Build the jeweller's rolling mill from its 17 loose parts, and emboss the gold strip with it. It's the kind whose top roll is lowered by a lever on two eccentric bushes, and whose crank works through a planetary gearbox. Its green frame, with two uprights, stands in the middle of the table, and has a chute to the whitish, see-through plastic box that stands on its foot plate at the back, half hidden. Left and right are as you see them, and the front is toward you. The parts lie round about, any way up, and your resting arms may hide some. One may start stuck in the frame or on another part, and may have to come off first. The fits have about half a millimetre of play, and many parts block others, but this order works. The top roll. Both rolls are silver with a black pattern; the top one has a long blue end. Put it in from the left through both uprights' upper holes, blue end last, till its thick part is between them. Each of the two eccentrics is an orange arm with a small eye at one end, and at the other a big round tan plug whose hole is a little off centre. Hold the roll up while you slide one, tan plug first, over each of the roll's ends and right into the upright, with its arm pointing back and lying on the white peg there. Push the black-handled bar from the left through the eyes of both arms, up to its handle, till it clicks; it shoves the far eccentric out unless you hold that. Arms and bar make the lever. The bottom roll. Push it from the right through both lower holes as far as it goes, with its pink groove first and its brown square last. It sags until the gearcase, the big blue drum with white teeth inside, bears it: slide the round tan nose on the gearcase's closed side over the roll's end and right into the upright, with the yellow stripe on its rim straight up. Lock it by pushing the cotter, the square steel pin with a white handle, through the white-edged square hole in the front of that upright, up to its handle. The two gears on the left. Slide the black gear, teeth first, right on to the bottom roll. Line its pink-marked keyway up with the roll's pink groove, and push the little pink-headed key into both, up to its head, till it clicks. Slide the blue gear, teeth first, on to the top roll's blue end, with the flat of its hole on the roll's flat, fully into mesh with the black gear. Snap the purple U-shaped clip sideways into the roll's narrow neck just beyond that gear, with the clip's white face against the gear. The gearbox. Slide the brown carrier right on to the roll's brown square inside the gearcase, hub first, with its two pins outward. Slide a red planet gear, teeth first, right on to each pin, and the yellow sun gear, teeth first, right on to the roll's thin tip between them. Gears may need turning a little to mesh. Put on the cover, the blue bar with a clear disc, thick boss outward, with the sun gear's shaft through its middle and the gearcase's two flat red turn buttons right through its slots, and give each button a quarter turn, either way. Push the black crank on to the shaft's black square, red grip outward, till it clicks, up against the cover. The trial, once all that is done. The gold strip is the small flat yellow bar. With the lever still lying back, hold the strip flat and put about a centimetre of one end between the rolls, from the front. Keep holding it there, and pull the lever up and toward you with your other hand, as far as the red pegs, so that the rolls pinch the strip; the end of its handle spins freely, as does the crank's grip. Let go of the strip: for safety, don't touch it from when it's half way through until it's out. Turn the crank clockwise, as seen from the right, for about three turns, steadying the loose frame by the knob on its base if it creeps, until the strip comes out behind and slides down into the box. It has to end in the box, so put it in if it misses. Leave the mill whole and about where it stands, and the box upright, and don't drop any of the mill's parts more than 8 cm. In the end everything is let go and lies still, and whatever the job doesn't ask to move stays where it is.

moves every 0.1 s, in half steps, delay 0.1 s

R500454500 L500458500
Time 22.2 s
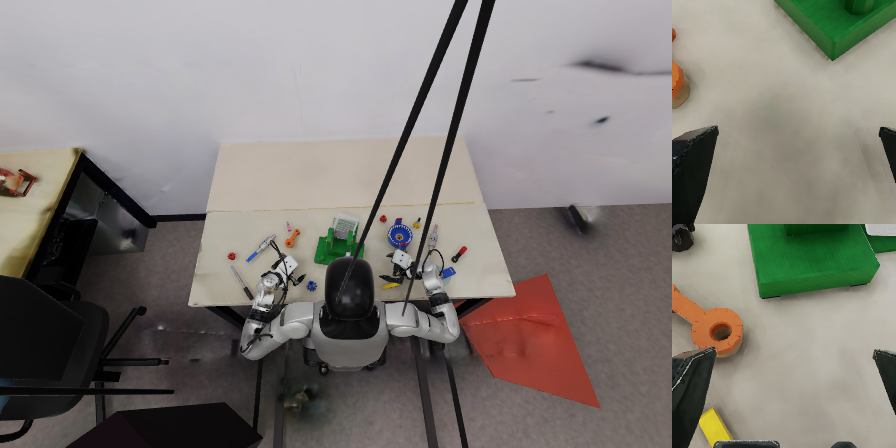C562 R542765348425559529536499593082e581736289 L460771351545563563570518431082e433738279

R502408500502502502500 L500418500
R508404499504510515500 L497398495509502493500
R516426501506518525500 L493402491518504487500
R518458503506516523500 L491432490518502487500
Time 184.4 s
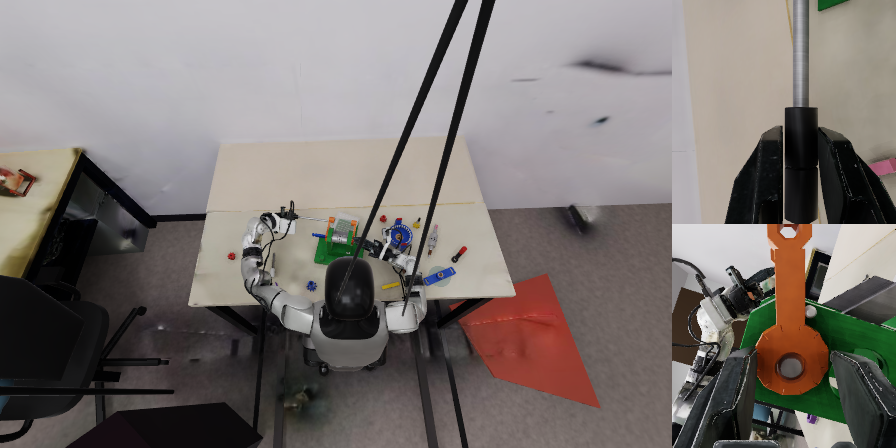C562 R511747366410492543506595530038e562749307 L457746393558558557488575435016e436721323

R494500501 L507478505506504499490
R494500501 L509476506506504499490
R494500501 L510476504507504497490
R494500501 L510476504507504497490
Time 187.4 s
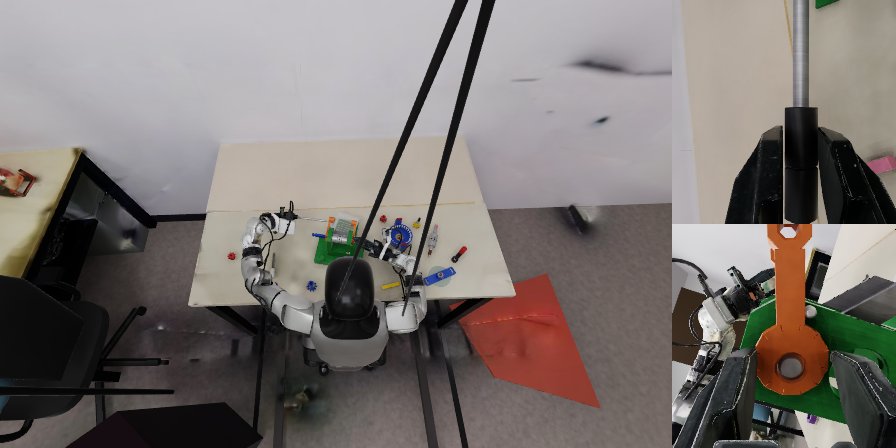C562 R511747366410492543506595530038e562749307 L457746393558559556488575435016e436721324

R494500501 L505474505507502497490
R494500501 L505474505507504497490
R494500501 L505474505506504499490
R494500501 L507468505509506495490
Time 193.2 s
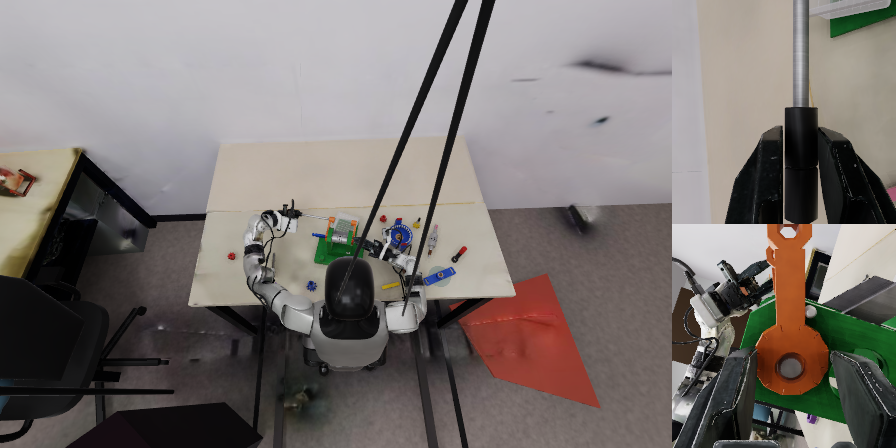C562 R511747366410492543506595530038e562749307 L462742394565553554488578438016e437721326

R494500501 L506484501504504499490
R494500501 L506486501
R494500501 L506486501
R494500501 L508486501
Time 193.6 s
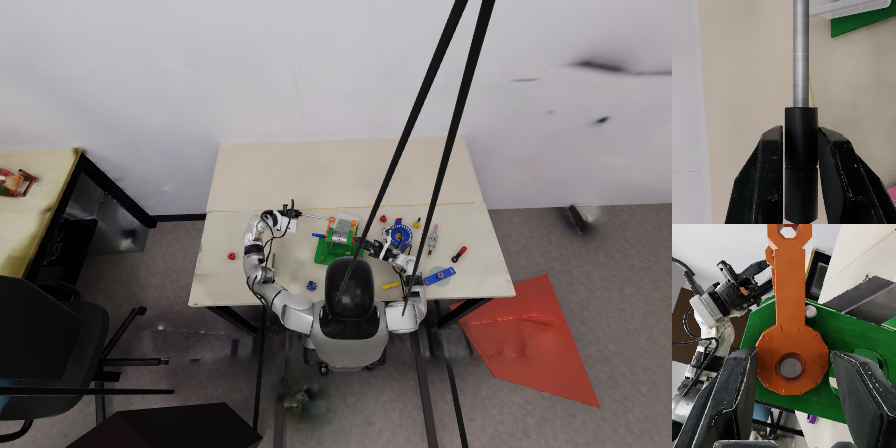C562 R511747366410492543506595530038e562749307 L462742394565553554488578438016e437721326

R494500501 L508486501
R494500501 L508486501
R494500501 L508486501
R494500501 L508486501
R494500501 L508484501
R494500501 L508484501
R494500501 L508486501
R494500501 L508486501
R494500501 L508486501
R494500501 L508486501
R494500501 L508486501
R494500501 L506486501
R494500501 L506486501
R494500501 L506488501
R494500501 L506488501
R494500501 L506488501
R494500501 L508488501
R494500501 L510488500
R494500501 L514488498
R494500501 L518488499
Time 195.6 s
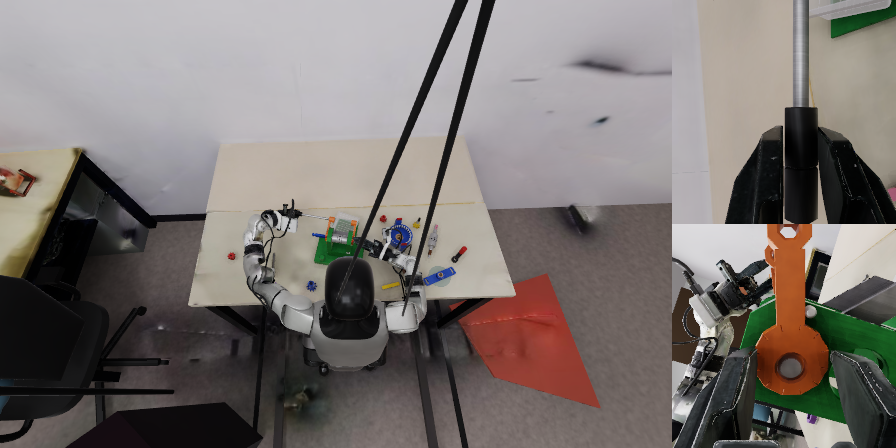C562 R511747366410492543506595530038e562749307 L462742394565553554488578438016e437721326

R494500501 L516488499
R494500501 L514488498
R494500501 L515488496
R494500501 L517488497
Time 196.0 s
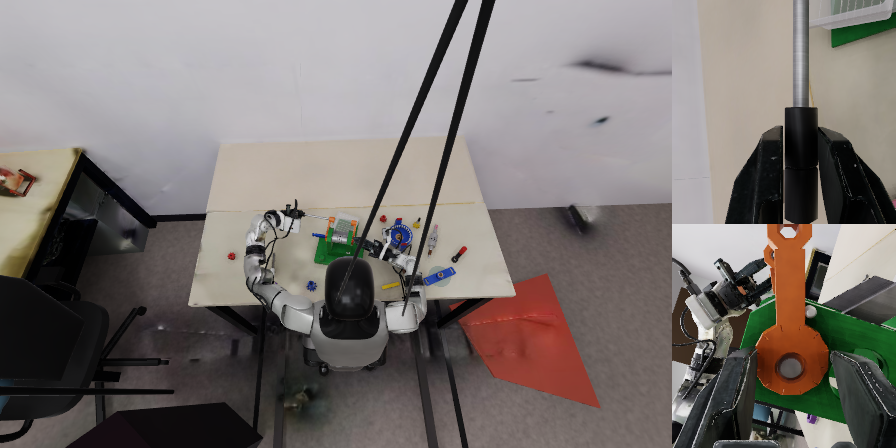C562 R511747366410492543506595530038e562749307 L465742393565553554487578438016e437721325

R494500501 L517490497
R494500501 L516488499
R494500501 L514490498
R494500501 L513492498
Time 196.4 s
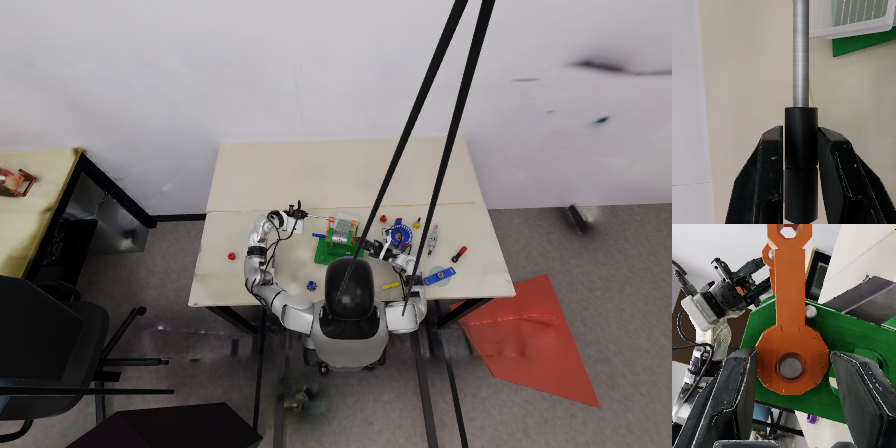C562 R511747366410492543506595530038e562749307 L468742393566553554487578439016e436722324

R494500501 L514490498
R494500501 L513490498
R494500501 L513490498
R494500501 L513490498
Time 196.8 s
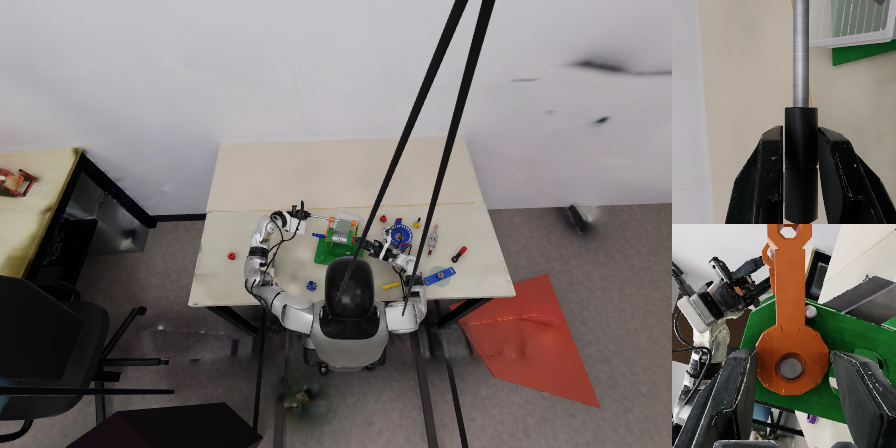C562 R511747366410492543506595530038e562749307 L471742392566553554487578439016e436722323

R494500501 L512492500
R494500501 L512492500
R494500501 L512492500
R494500501 L514490498
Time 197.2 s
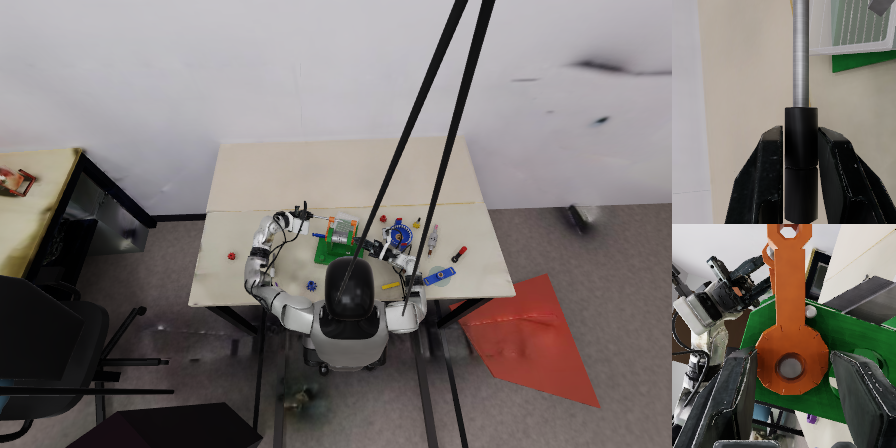C562 R511747366410492543506595530038e562749307 L473742392566553553487578439016e436723323

R494500501 L510490500
R494500501 L512492500
R494500501 L512492500
R494500501 L512490500
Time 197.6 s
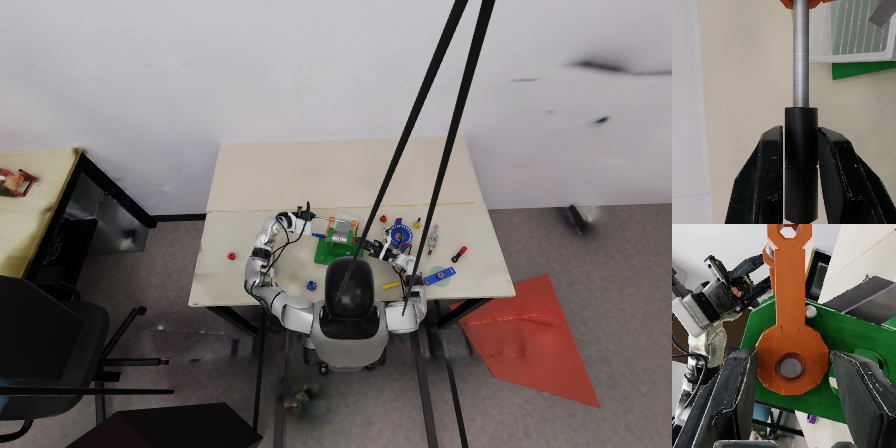C562 R511747366410492543506595530038e562749307 L475742391566553553487578439016e435723322

R494500501 L512490500
R494500501 L514490498
R494500501 L514492500
R494500501 L514492500
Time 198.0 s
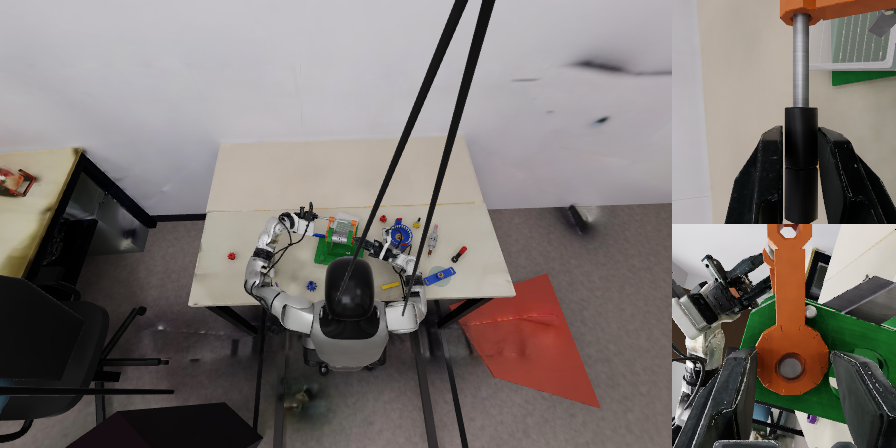C562 R511747366410492543506595530038e562749307 L478741391566553554487578439016e435723322

R494500501 L514492500
R494500501 L514490498
R494500501 L514490500
R494500501 L514492500
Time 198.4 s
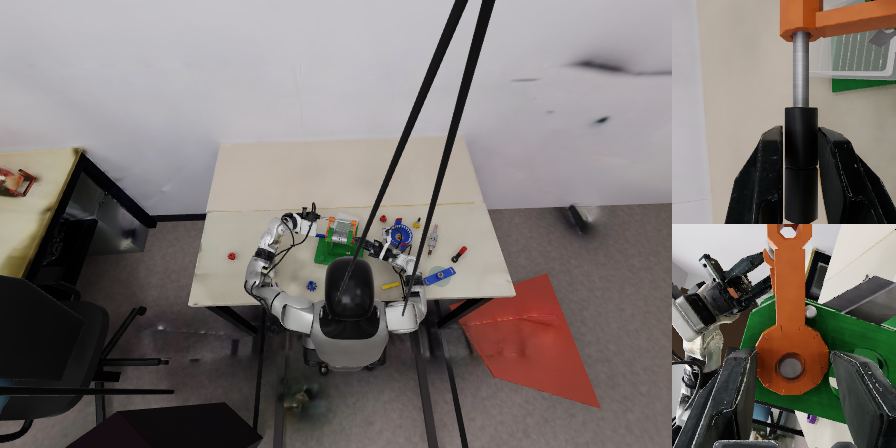C562 R511747366410492543506595530038e562749307 L479741390566553554487578439016e436724322

R494500501 L512492500
R494500501 L514490500
R494500501 L521488497
R494500501 L525488496505504497490
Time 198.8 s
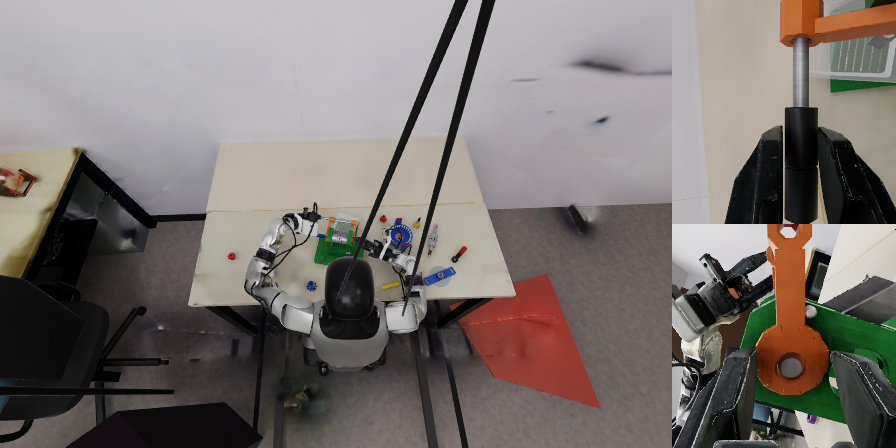C562 R511747366410492543506595530038e562749307 L480742390564554555488577438016e436724322

R494500501 L527486496505504497490
R494500501 L500500500500500500490
R494500501 L500500500
R494500501
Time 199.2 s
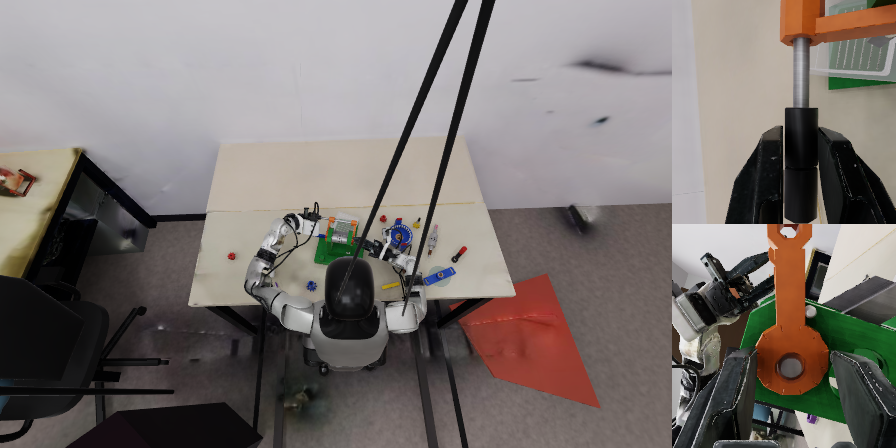C562 R511747366410492543506595530038e562749307 L480743390563555555488577437016e436724322

R494500501 L502496498
R494500501 L502496500
R494500501 L504496501
R494500501 L504494499
